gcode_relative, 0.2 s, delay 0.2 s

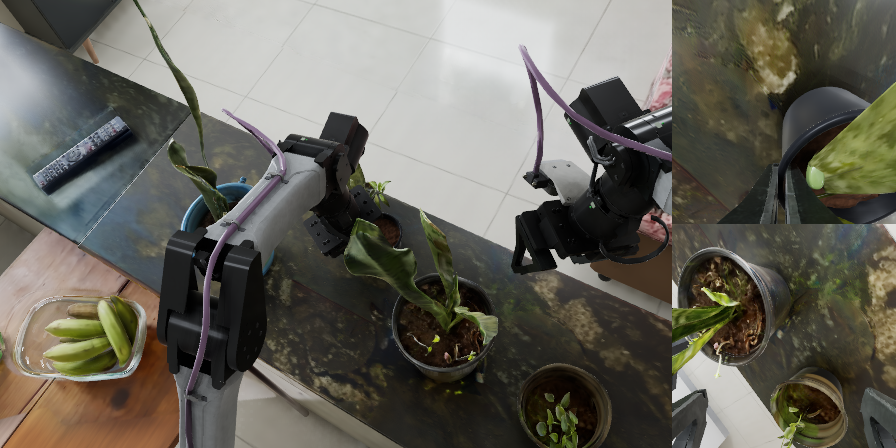R 327 -95 215, -5 42 -91, 35 -85 -41, 80. L 434 166 59, 4 -11 -99, 56 -82 11, 4. Camera -37 6 947, 49 19 -85, 8 -98 -17

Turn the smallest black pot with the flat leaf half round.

T1 G91 G1 X0.0 Y0.0 Z0.0 A0.0 B0.0 C0.0 S80.3
T2 G91 G1 X2.8 Y8.5 Z0.2 A0.0 B0.0 C-7.5 S0.0
